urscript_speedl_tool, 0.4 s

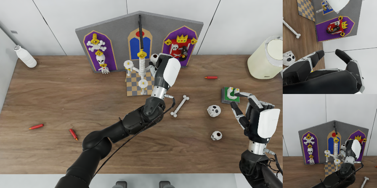R 320 600 249, -42 37 83, 11 -89 45, 24, tips -9 132 178, -6 177 172, -12 129 110, -34 125 105, -51 127 109. L 58 647 441, -49 48 73, 77 -16 62, 35, tips 54 128 170, 49 184 164, 41 131 105, 62 128 97, 78 128 96. Camera 849, 0 91 41, 100 0 0

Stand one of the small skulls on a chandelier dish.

speedl(in_tool([0.000, 0.000, 0.000, 0.00, 0.00, 0.00]), a=5) # right
rq_move(180) # right
set_thumb([0.000, 0.000, 0.000]) # right
set_index([0.000, 0.000, 0.000]) # right
set_middle([0.000, 0.000, 0.000]) # right
set_ring([0.000, 0.000, 0.000]) # right
set_little([0.000, 0.000, 0.000]) # right
speedl(in_tool([-0.002, -0.010, -0.002, 0.04, 0.04, 0.11]), a=5) # left
rq_move(255) # left
set_thumb([0.000, 0.000, 0.000]) # left
set_index([0.000, 0.000, 0.000]) # left
set_middle([0.000, 0.000, 0.000]) # left
set_ring([0.000, 0.000, 0.000]) # left
set_little([0.000, 0.000, 0.000]) # left
